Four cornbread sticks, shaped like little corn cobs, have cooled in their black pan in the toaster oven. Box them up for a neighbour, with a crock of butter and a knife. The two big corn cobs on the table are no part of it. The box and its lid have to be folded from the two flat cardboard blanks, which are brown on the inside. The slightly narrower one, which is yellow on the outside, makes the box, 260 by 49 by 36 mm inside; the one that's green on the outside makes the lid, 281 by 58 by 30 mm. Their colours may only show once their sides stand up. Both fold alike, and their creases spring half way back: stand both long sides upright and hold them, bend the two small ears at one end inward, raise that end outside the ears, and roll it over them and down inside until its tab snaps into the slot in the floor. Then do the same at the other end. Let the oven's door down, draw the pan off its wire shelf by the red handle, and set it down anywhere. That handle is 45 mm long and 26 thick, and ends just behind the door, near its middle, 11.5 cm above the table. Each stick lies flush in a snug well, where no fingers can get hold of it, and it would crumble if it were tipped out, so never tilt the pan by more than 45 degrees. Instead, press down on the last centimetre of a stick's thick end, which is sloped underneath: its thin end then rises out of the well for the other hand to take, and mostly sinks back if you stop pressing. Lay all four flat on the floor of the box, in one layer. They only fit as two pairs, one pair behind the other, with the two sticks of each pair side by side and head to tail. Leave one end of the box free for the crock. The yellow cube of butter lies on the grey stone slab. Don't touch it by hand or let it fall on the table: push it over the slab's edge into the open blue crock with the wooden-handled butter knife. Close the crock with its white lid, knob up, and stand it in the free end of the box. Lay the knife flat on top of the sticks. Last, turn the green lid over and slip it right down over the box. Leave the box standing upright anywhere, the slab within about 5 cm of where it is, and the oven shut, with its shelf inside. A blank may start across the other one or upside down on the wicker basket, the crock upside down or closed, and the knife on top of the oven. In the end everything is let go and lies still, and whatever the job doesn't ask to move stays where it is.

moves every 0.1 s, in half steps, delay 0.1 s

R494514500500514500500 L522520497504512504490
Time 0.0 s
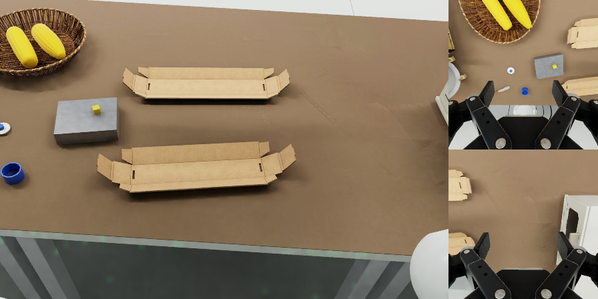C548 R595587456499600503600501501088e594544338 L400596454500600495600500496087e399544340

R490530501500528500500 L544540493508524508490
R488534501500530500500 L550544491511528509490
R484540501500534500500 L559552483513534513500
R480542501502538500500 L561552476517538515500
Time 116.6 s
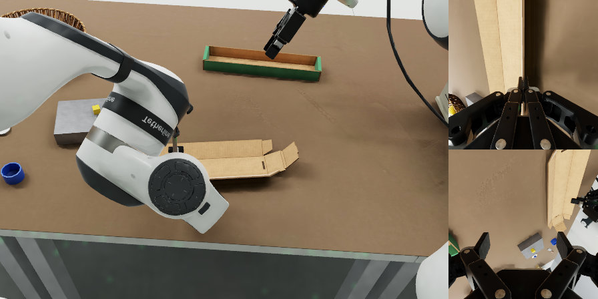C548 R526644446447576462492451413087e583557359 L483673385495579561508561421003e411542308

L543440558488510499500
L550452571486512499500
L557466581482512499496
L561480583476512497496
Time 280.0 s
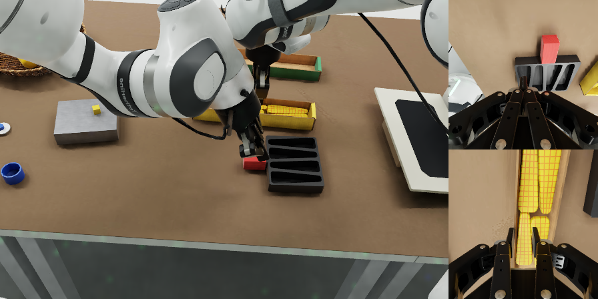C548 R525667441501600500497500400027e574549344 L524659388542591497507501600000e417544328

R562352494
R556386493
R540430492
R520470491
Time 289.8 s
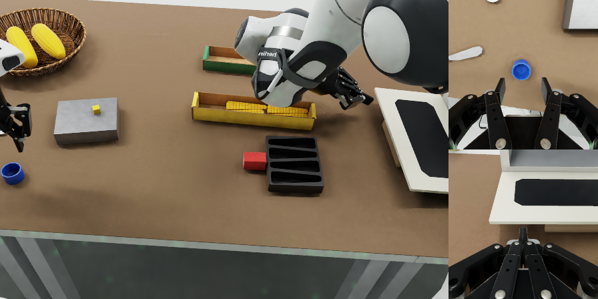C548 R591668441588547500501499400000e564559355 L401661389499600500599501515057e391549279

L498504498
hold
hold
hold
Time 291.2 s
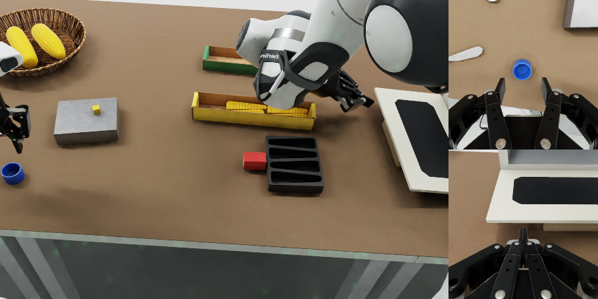C548 R591669440588548501501500400000e565559355 L401661389500600500599500514057e391549279

R508542502
R506534504
R504524506
R514516507
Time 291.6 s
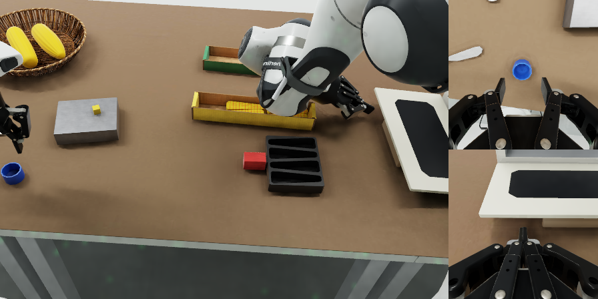C548 R592673439588548501501500400000e565560356 L401661389500600500599500514057e391549279

R527512508
R537504508
R540496506
R534478504
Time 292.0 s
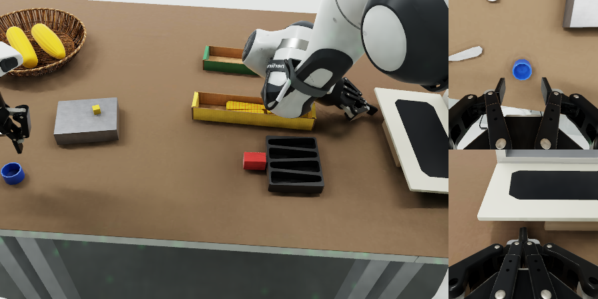C548 R595674440588547501501500400000e565560357 L401661389500600500599500514057e391549279

R524460503
R524428501
R530402498
R548378497
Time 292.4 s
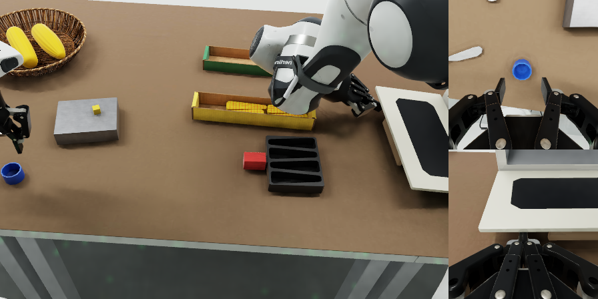C548 R598671441588547501501501400000e567558356 L401661389500600500599500514057e391549279

R564364494
R582368491
R594378489
R605394486
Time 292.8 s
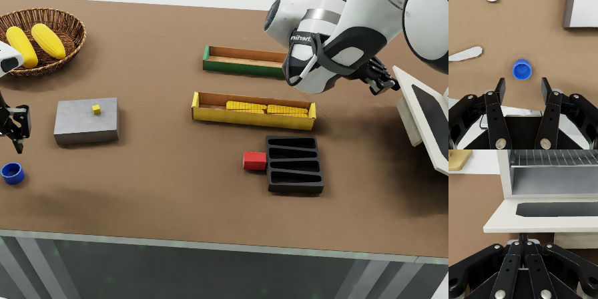C548 R606655443588548502501502400000e573552349 L401661389500600500599500514057e391549279

R613408485
R611428486
R601446486
R579464487
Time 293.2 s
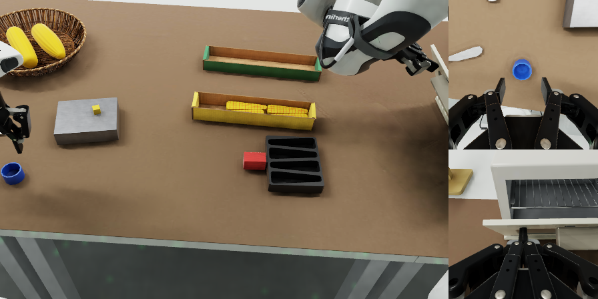C548 R621643442588547501500502400000e581547342 L401661389500600500599500514057e391549279

R564476490
R552484493
R544488493
R536490496
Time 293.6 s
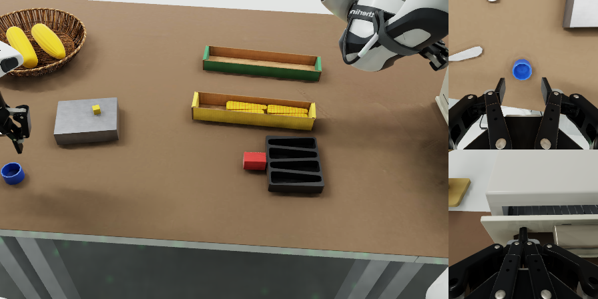C548 R630639442589547501500502400000e584545340 L401661389500600500599500514057e391549279

R532492496
R528494496
R526494497
R526494497
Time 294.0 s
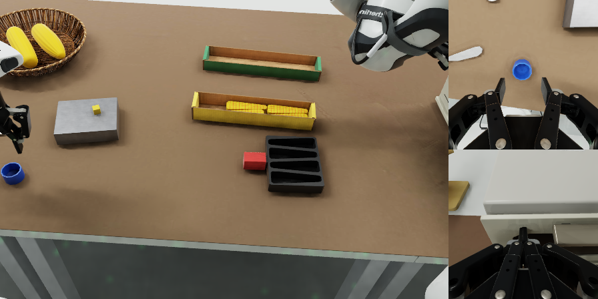C548 R634639441589546501500501400000e585545339 L401661389500600500599500514057e391549279

R526494497
R528494496
R522494497
R516494497
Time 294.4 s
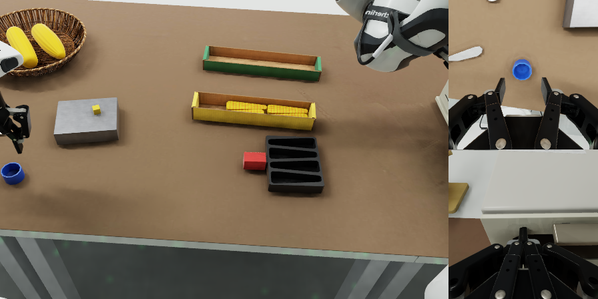C548 R637639441589546501500501400000e586545339 L401661389500600500599500514057e391549279

R510494497
R510494497
R510494497
R510496497
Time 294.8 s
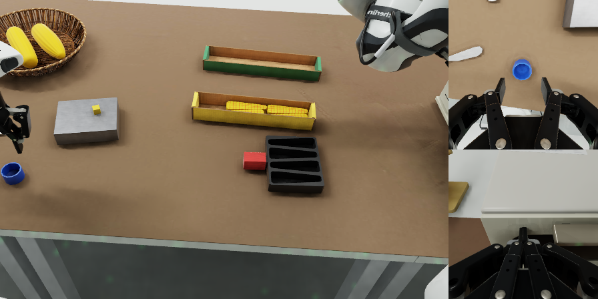C548 R637639441588547501501500400000e586545339 L401661389500600500599500514057e391549279

R510496497
R510496497
R510496497
R510496497
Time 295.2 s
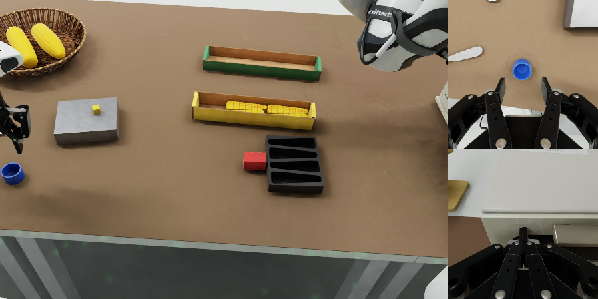C548 R637639441588547502502500400000e587544338 L401661389500600500599500514057e391549279

R510496497
R510496497
R510496497
R510496497
R510496497
R510496497
R510496497
R484488497 L502522502
R458480496 L502544502
R430474498500502504500 L502562502
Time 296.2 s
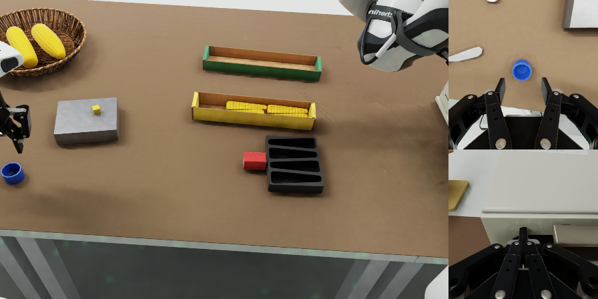C548 R637638441588547502502500400000e587544338 L401662389500600500599500514057e392549280

R400474502501502510500 L502576498
R408480503501502510500 L500562496
R406488507499504522514 L500552494
R406498509500506534514 L500544496
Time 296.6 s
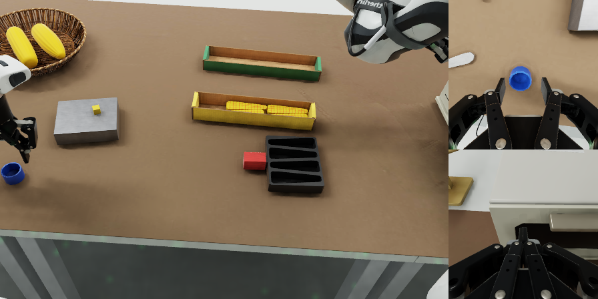C548 R628635442586550503503501400000e586544336 L401670390500600500599500514057e393546287

R405504513499508544524 L500536496
R401504520501506548512 L498532494
R399506524501506552521 L498524494
R399508524501506552511 L498516494
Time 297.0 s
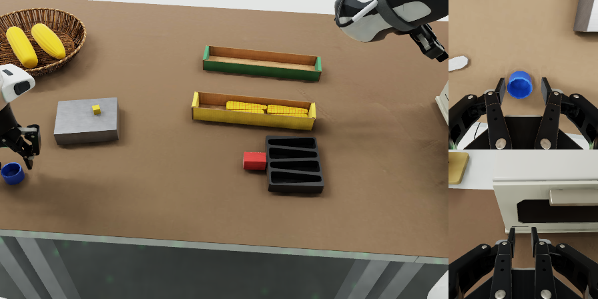C548 R618635443575566500499501400025e587543334 L401675390500600499599500514057e393544292

R399510526501506552521 L498510494
R401510526501504552511 L500506494
R401512526501504552520 L500504494502500500481
R401512526501504554511 L500504494502500500481
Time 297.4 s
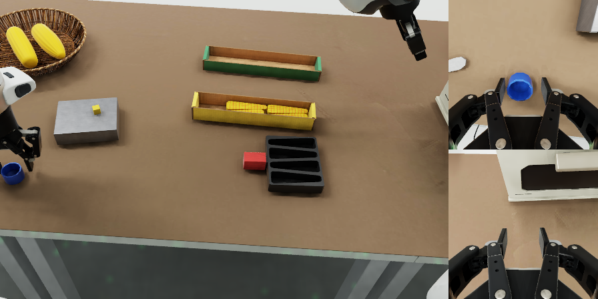C548 R606635446556583499497501400046e588543334 L401676390500600499599500514057e394544293

R399510526501506554520 L500502494502500500462
R399508526501506554511 L498502494502500500478
R397508526501506552520 L498502494502500500461
R397510526501504552511 L498502494502500500462
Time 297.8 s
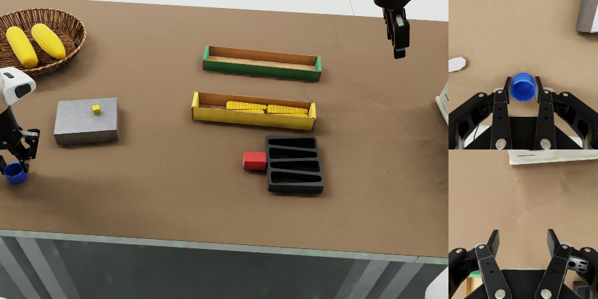C548 R595636449532595500494502400066e588543334 L401676390500600499599500514038e394544293

R397510526501504552521 L498502494502500500462
R397512526499504552511 L498502494
R419510521498504538510 L500474492
R441510517497504522500 L500444492
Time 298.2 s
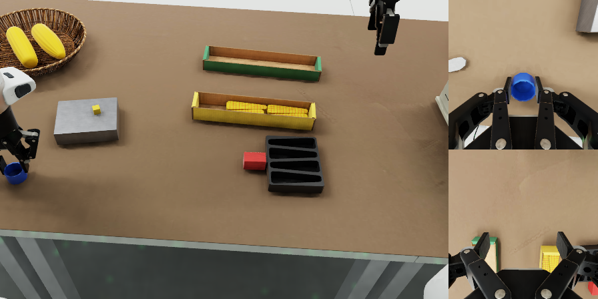C548 R585636451507600501492501400087e589543334 L401676390500600500599500514038e393544293

R457512514497502510500 L500416496
R461514512496502506500 L502392502
R463514512496502506500 L504408504
R465514512496502506500 L520430529
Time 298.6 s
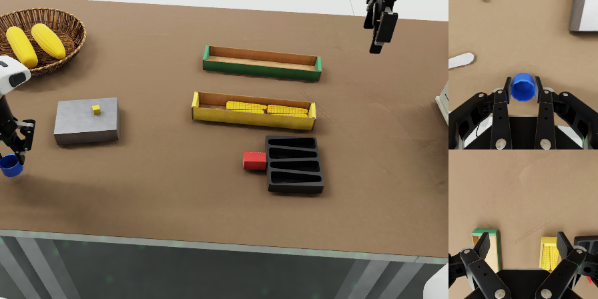C548 R583636451502600501492501400087e589543334 L401668390500600501599500514038e392546286

R465514512496502504500 L535456548
R465514514 L548470567
R467514514 L559482581492500500490
R467514514 L561492593490498503490
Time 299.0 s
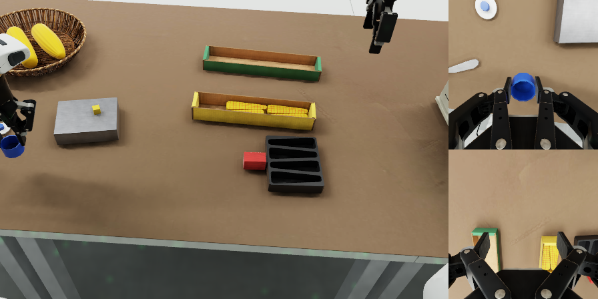C548 R583636451502600501492501400087e589543334 L404661396501600504599499514038e392547285

R467514512 L564498601490498503490
R467514512 L553502581492498502490
R467514512 L553504583492498500490
R467514512 L555504585494498500490
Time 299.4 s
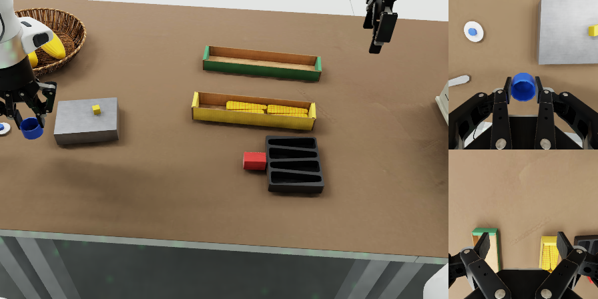C548 R583636451502600501492501400087e589543334 L410660407500600502599500514038e394542299

R467514512 L560500595
R471514512 L553500577
R480510509 L555500581
R492504506 L557500585
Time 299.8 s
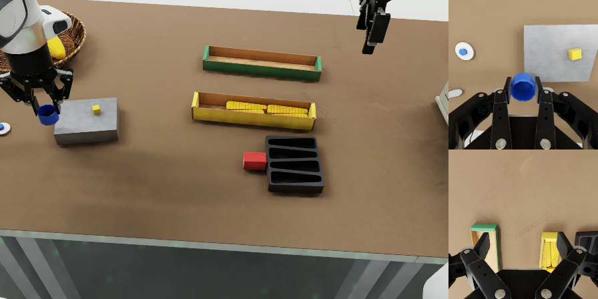C548 R579638452501600500492500400087e588543336 L415660417499600502599500514038e397541311

L564500595
R502494498 L554500577
R502494494 L557502579
R502494492 L557502581
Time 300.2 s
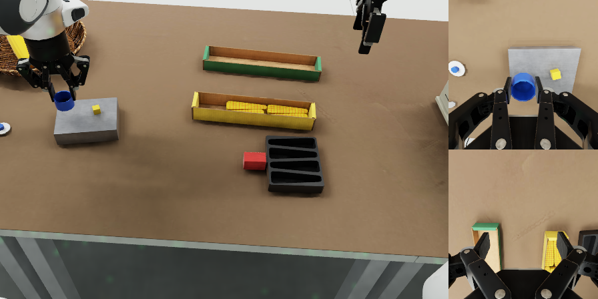C548 R578638454501600500492500400087e588544338 L421660427499600502599500513038e400541322

R499494490 L557500583
R501494490 L554500575494498498490
R501494490 L547512559494498498490
R501494490 L541518546492498498490
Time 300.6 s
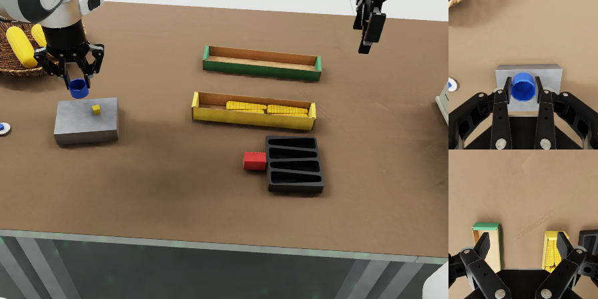C548 R578638454501600500492500400087e587544338 L426660438500600503599500513038e402542331

R501494490 L534522534492498500490
R501494490 L532520530494498500490
R501494490 L530516526
R499494490 L529512524
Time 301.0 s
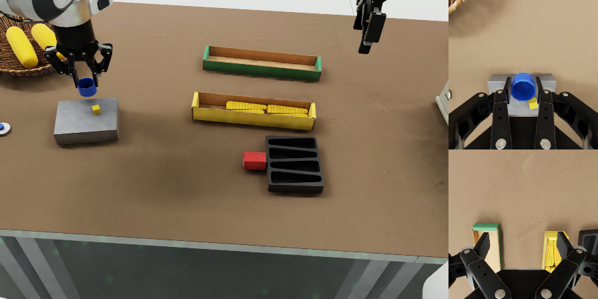C548 R578638454501600500491500400087e588544338 L429664442499600502599500513038e404544338

R500494492 L527510522
R500496494 L527510522
R500496494 L527512522
R500496494 L525508521
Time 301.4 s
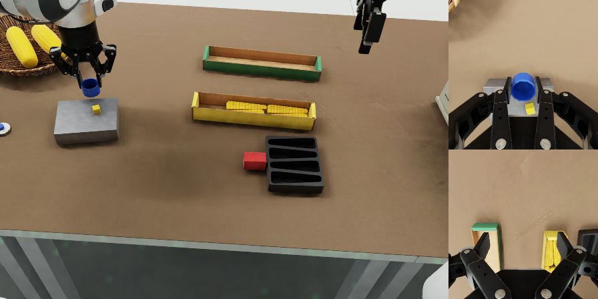C548 R578638453501600499491499400087e588544338 L430666444499600501599501513038e405545341

R500496494 L523506517
R500496494 L521502513
R500496494 L521500511
R500496494 L521498509
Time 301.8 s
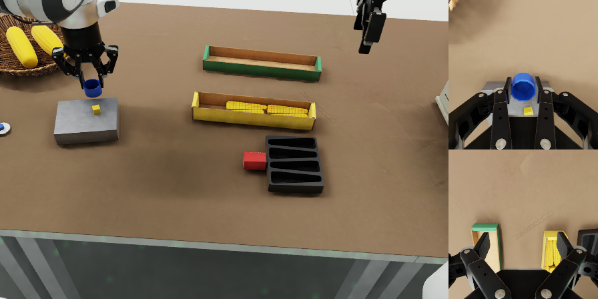C548 R578638453501600499491499400087e588544338 L430667445499600501599501513038e406546342

R500498494 L521498509
R500500496 L519498509
R500502496 L519498509
R500504496 L519498509
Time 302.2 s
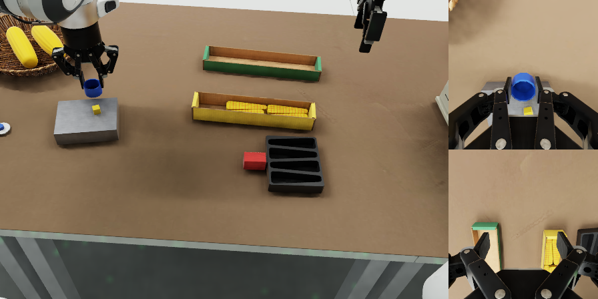C548 R578637453500600499491499400087e588544337 L430667445499600501599501513038e406546342

R500504496 L519498509
R502504496 L519498509
R502504496 L519498509
R502504496 L514500505
L506500502
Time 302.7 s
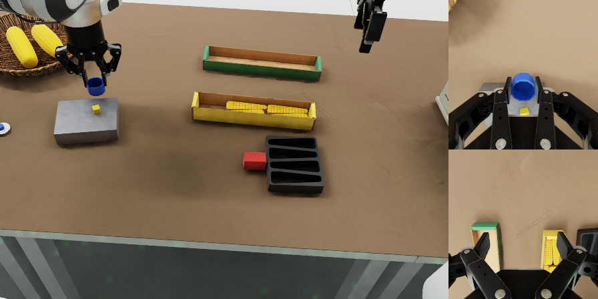C548 R578637453500600499491499400087e588544337 L432666446500600501599500514038e406546343

hold
hold
L500498496
L500498496
L498498494
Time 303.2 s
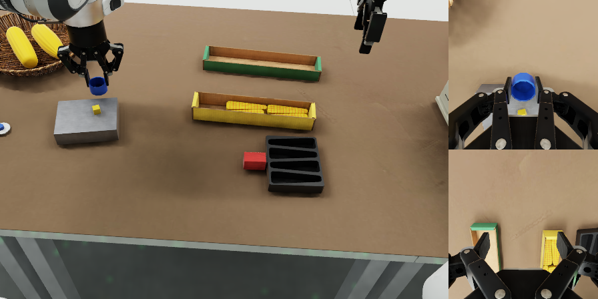C548 R578638453500600499491499400087e588544337 L433667447500600501599500514038e407546344

L498498494
L498500494
L498500494
L498498494
R500500504 L496510496
R500500504 L494522496
L494532496
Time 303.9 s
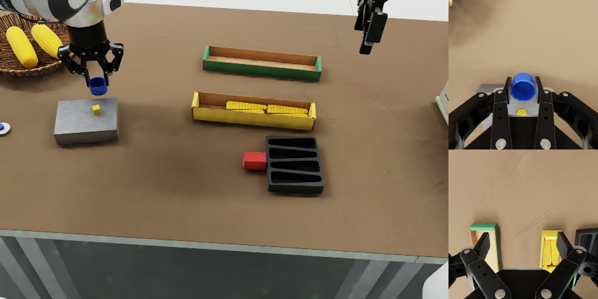C548 R578638452500600499491499400087e588544337 L433667447500600501599500514038e407546344

L494538498
L494542500
L494542500
L496536496
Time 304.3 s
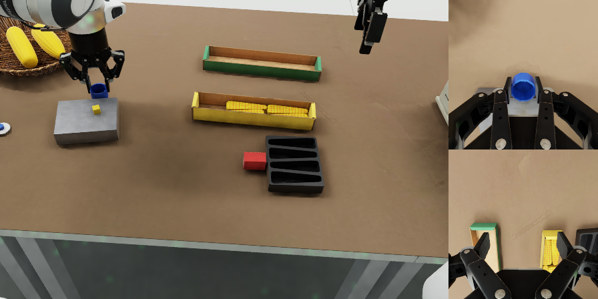C548 R578638452500600499491499400087e588544337 L433672447499600500599501514038e407548347

L496530492
L495522490
L495516488
L495510488
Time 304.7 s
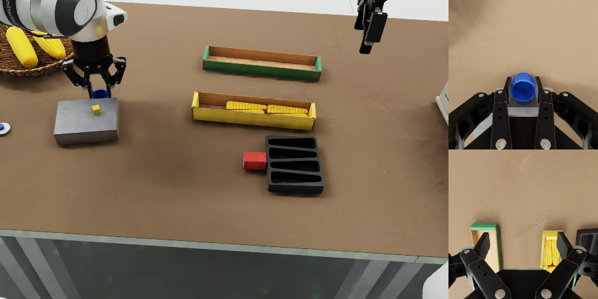C548 R578638453500600499491500400087e588544337 L433676447499600499599501514038e408549349

L495506488
L495506488500498498518
L495506488500498498518
L495506488500498498518
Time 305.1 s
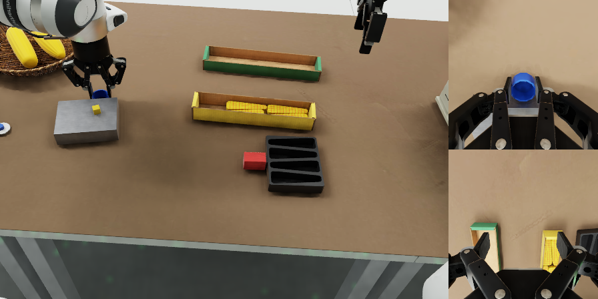C548 R578638453500600499491500400087e588544337 L433676447500600499599501514040e408549349

L493506488502500500512
L493506488
L493504488
L493504490
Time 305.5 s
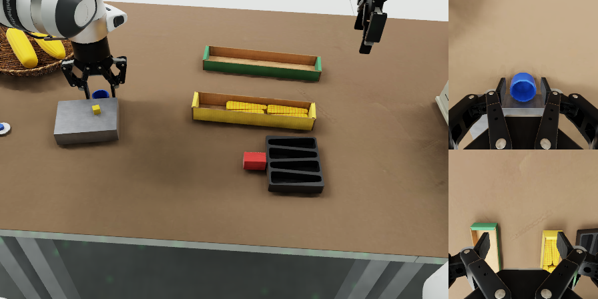C548 R578638453500600499491500400087e588544337 L433677447500600499599500515055e408549349

L493504490
L493502490
L493502490
L493502490
L492458494
L492414498
L479374489
L467348478500502500500
L443374457498514500500
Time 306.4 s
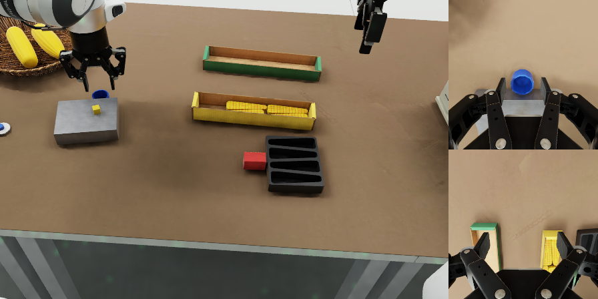C548 R578638453500600499491500400087e588544337 L433668448500600500599500515055e407547345

L424410438498526500500
L418450433498532502500
L413480423498536502500
L411494417498540502500
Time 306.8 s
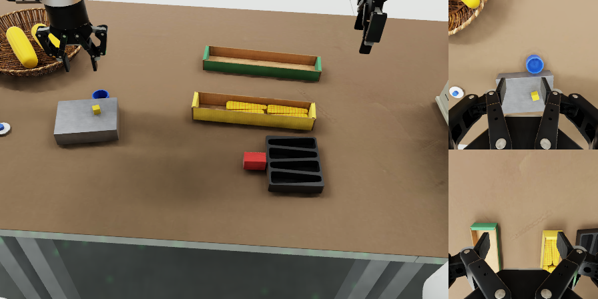C548 R578638453500600499491500400087e588544337 L426655443501600501600499506055e403543335

L419496422498538502500
L417494423500540504491
L415492423502544504491
L424492428502540504491
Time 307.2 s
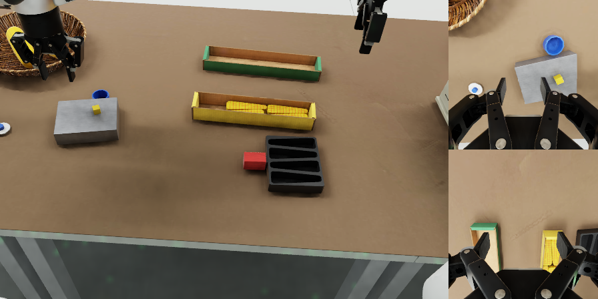C548 R578638453500600499491499400087e588544337 L415655435501600499599499490051e400542327

L422492426502542502500
L418494425504544502500
L426494432504540502500
L422494428504540502500
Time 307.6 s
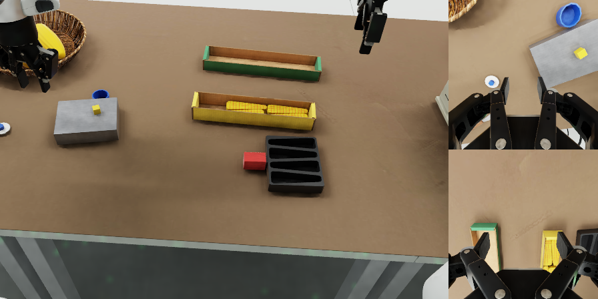C548 R578638453501600499491499400087e588544337 L405655427501600498596499472046e397541319

L422494426504542502500
L428496432504540502500
L426496430504542500500
L424496428504544500500
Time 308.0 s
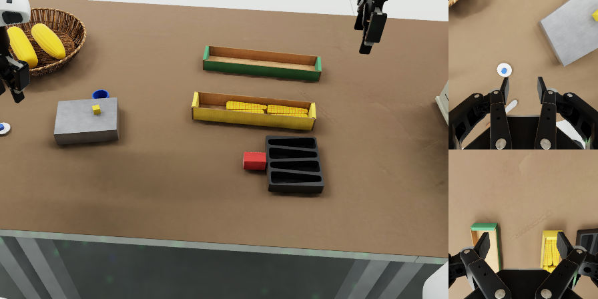C548 R578638453501600499491499400087e588544337 L395654419500600498590499456046e394541310

L432498434504540500500
L430498430504540502494
L428498426504544502494
L434498432502540502494
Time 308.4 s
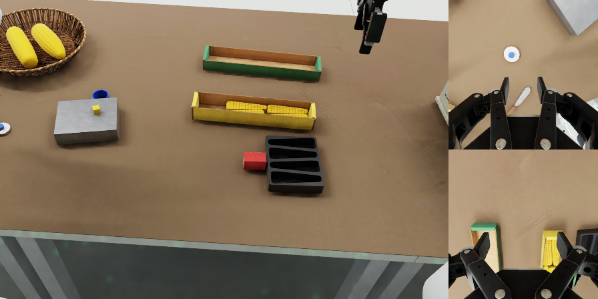C548 R578638453501600499491499400087e588544337 L385654412500600499581499441043e392542302

L432498430502542500500
L430498426502544500500
L436498430500540500500
L434498426500542500500
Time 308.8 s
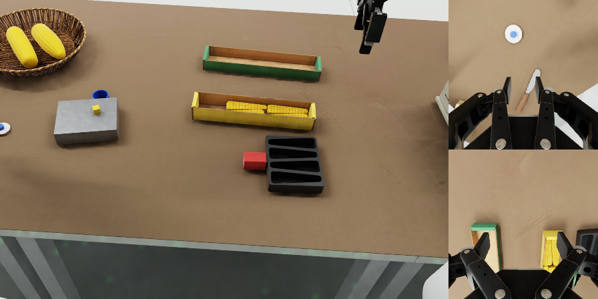C548 R578638453501600499491499400087e588544337 L374654404500600500569500427040e390544294

L433498422500544500500
L440498427500540500500
L438504425500540500500
L440510425500542500500
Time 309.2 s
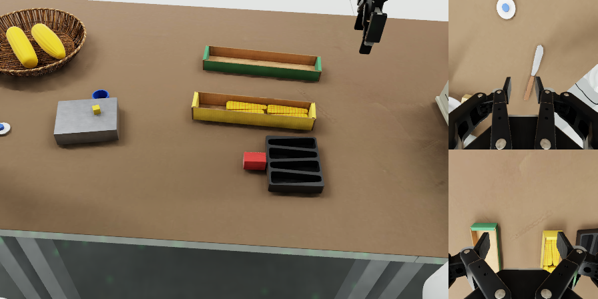C548 R578638453501600499491499400087e588544337 L364654397500600500555500417040e388546287

L444514429498540500500
L461530444498530500500
L480538459498522500500
L490544473498516502500
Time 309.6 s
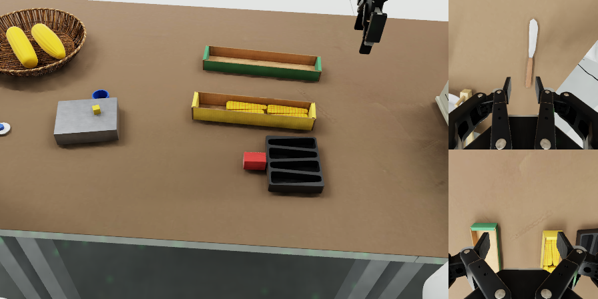C548 R578638453501600499491499400087e588544337 L356656389501600500543500410040e388549281

L495544482500514502500
L495540486500512502500
L493536488500510502500
L491534488500508502500
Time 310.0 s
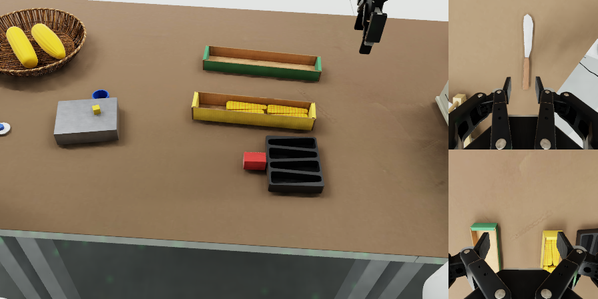C548 R578638453501600499491499400087e588544337 L356661387501600500540500408040e387549281

L489532491498508502500
L489532489498508502500
L489530489498508502500
L491524490498508504500
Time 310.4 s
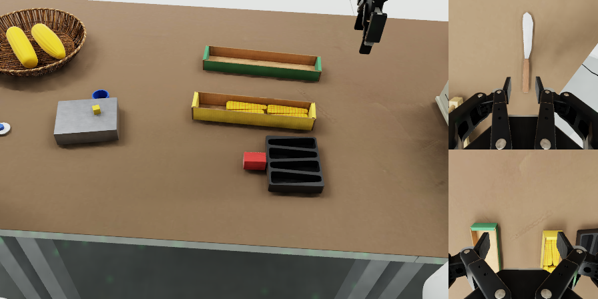C548 R578638453501600499491499400087e588544337 L356664387501600500539500408040e387548283

L491518490498508502500
L492512492500508502500
L494510492500508502500
L494510492500508502500
